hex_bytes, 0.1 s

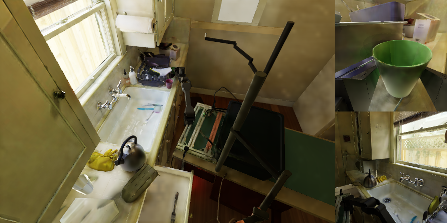R 69 1015 1549, -44 19 87, 89 0 45, 60. Camera 1250, 0 73 68, 100 0 0

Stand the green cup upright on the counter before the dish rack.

7EC7E18148008008007C3
